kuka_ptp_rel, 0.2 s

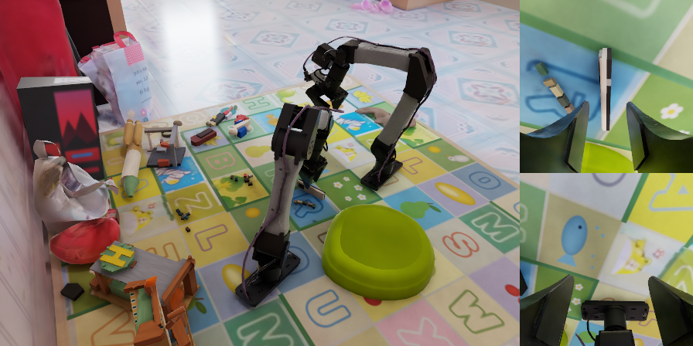R joints 5 75 71 -66 2 4, 248 -290 177, 33 0 -94, 1 -100 0, 84. L joints -70 117 89 -58 -13 -71, 138 -55 49, 24 1 -97, 2 -100 -1, 42. Camera -418 802 873, 53 -58 -62, -73 -68 0

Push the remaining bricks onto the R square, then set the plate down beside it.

R: GRIP(84.7)
L: PTP_REL {A1 -0.08, A2 -0.09, A3 -1.21, A4 1.34, A5 -0.05, A6 0.05}
L: GRIP(34.8)
